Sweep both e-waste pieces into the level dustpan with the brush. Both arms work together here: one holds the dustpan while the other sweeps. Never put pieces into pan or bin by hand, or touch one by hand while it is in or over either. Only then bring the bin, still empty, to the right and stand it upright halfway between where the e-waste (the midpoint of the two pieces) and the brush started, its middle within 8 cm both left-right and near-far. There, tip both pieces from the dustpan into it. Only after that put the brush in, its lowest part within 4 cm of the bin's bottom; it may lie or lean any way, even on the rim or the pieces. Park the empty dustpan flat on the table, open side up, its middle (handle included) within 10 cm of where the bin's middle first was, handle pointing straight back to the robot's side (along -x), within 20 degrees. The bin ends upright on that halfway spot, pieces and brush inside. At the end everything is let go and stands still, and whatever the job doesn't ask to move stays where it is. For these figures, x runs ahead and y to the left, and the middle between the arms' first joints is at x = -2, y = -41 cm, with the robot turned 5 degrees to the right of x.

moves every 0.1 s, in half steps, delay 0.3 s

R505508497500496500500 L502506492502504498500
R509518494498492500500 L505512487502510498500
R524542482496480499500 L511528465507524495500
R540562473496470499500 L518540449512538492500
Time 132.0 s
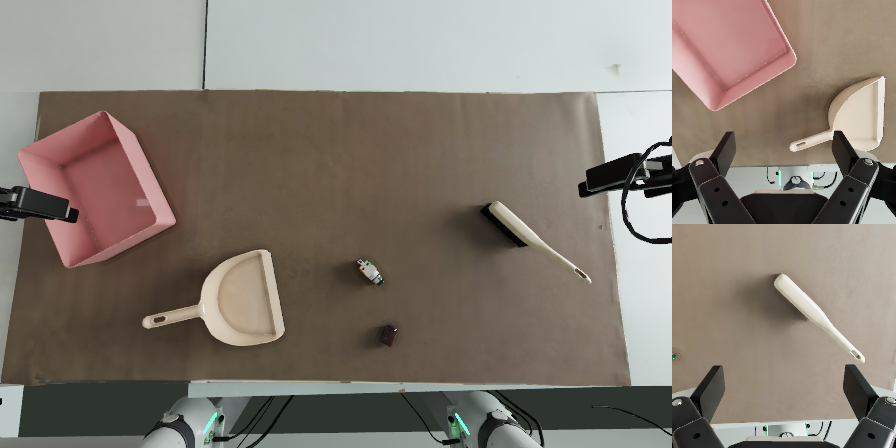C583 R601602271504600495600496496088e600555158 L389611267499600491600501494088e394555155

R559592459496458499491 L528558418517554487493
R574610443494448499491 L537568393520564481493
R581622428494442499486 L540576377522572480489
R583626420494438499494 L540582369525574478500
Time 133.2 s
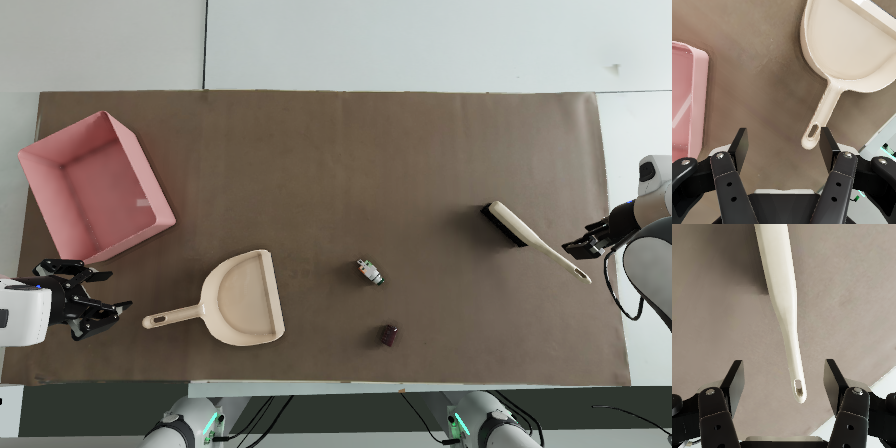C583 R625646255509599486582500557063e603553149 L398637236514599502562492422068e393556116

R514538482502488498500 L538578440520540483500
R510526490502492498500 L533568458517528485500
R509512494502494498500 L527548477513518488500
R511504498503494496500 L522532490510510490500
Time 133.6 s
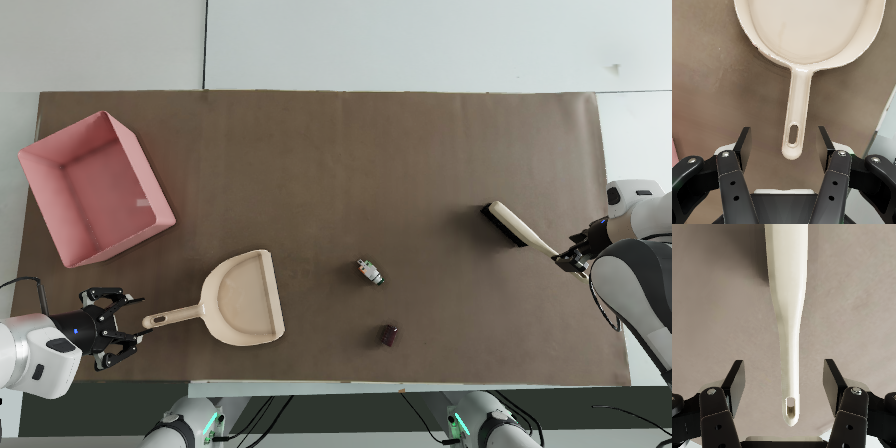C583 R630661250511598486574502568062e604553149 L402653221524597503530496405062e387562102

R511500498503494496500 L521514498510506492500
R510500500502494498500 L520502502510504492500
R510500500 L518498501507504493500
R510500500 L518496501507504493500
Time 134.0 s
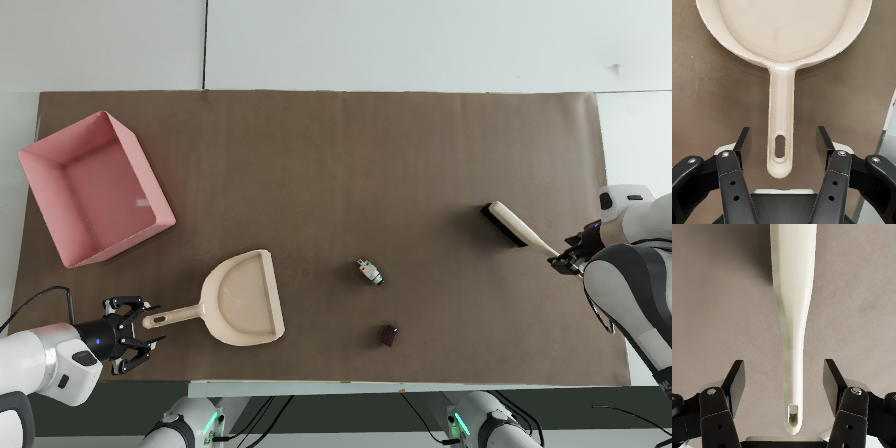C583 R630663249511598486573502569062e604553149 L403661216527596504522497403062e384563099

R510500500 L518496501507502493500
R510500500 L518496501507502493500
R509500498 L518496501507502493500
R507500497 L518496501507502493500
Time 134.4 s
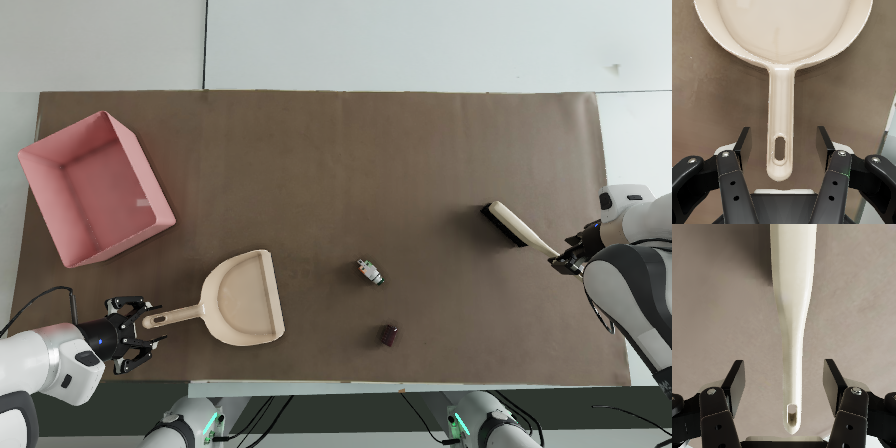C583 R630663249511598486572502569062e604553149 L403662216527596504522498402062e384563099

R503498496 L518496501507502493500
L514496501507502493500
R500498498 L509496498505502495500
R500498498 L505496497
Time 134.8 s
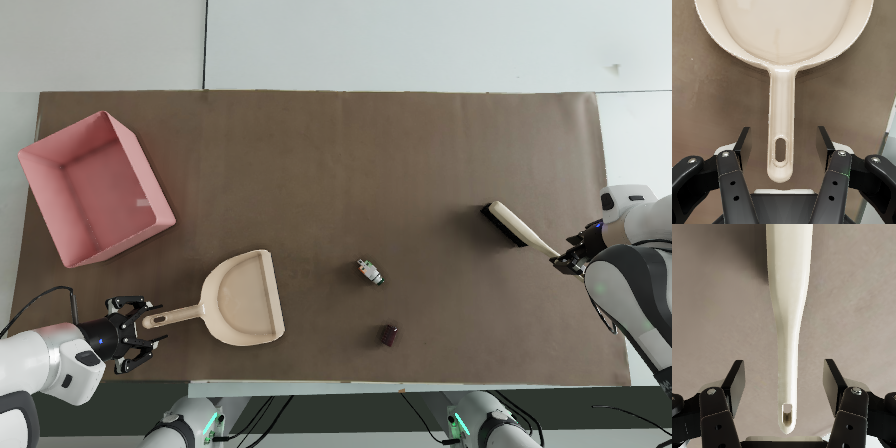C583 R631663249512598487571501570062e604553149 L404662217528596504522498402062e384563099

R498498498 L502496498
R498498498 L502496500
R500498498
R500496498
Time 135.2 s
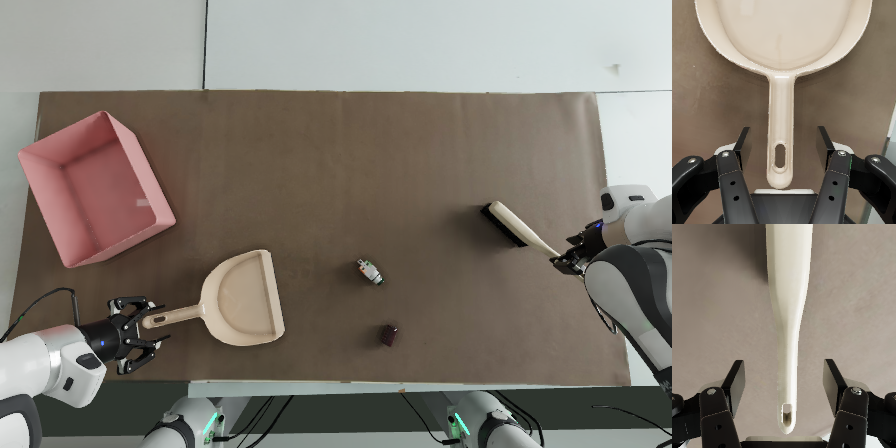C583 R631663249512598487571501570062e604553149 L405662216529595506521500402062e383564098

R500496498
R500496498
R501504496 L502506500
R501512496 L504514501
R505532497 L508534502
R507550497 L511552504
R508560500 L511562506
R510564502 L511568508498502502500
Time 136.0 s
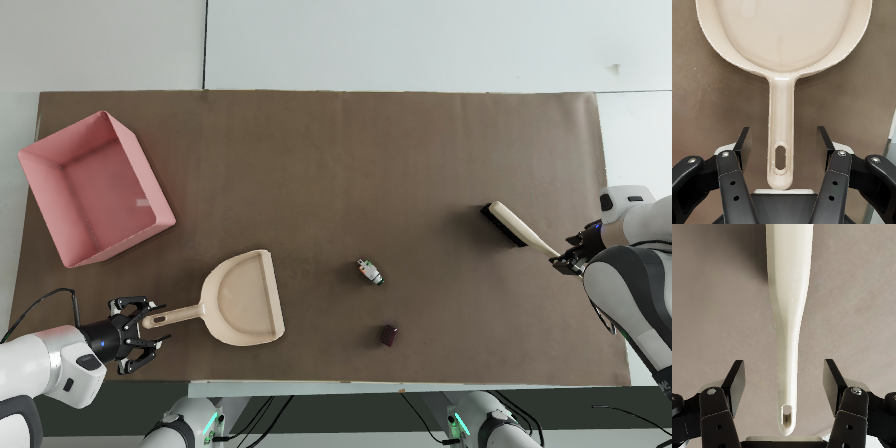C583 R631664249512598487571501570062e604553149 L406662217530595507521501402062e382564098

R507552503 L506558509
R507540505 L502546509493502503500
R505524505500502498494 L498532510493502503494
R505512505500502498494 L496520509493502503494
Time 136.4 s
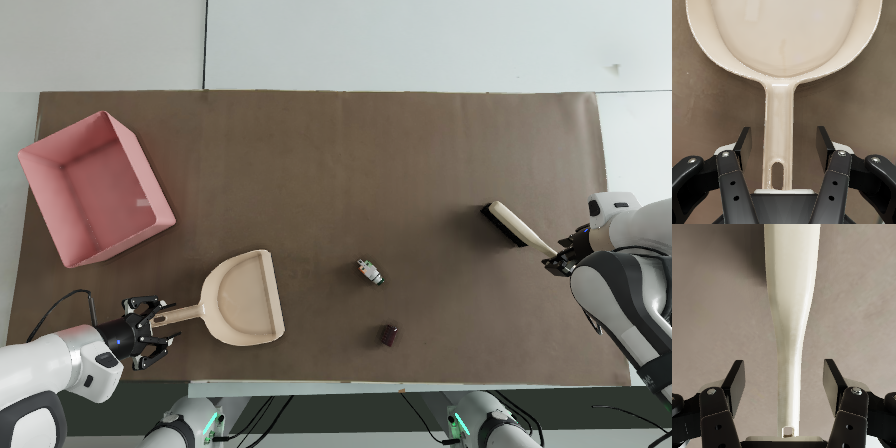C583 R632672248512599488571500571062e605553151 L408669217531595509521503402062e381564099

R503506505500502498491 L494514509496502501491
R504504503 L494512509
R504504503500502498494 L494510509496500501493
R504506503 L496510509
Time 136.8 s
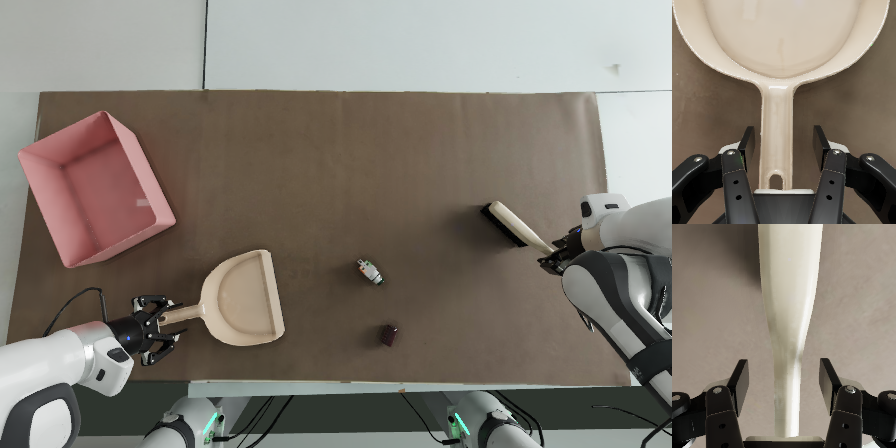C583 R632675249512599488571500571056e605554153 L409673216531595508520502402056e381562103

R504506503500502500493 L496512509495500503493
R502506502 L496512509
R502506502498502500493 L496512509495500503493
R502506502 L496512509
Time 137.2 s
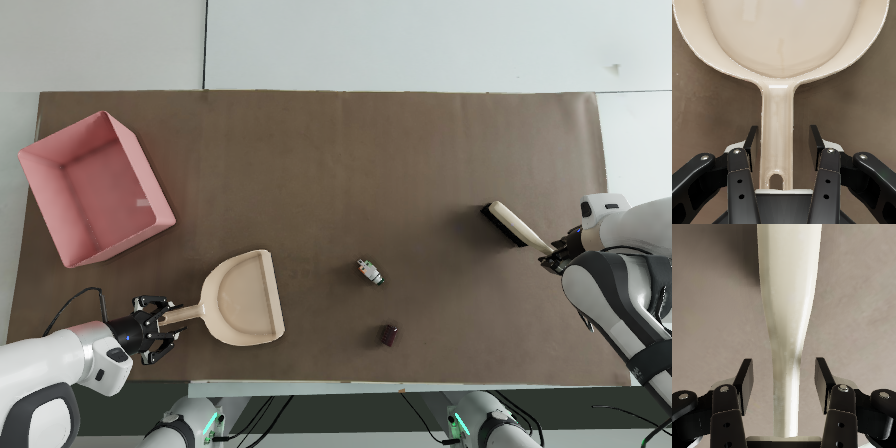C583 R632675249512599488570500571050e605554153 L409673217531595508520502402049e381562103

R502506502498502500494 L496512509495500503493
R502506502 L497512507
R502506502498502500460 L497508507496500501460
R501506504498502500461 L498502508498502502462
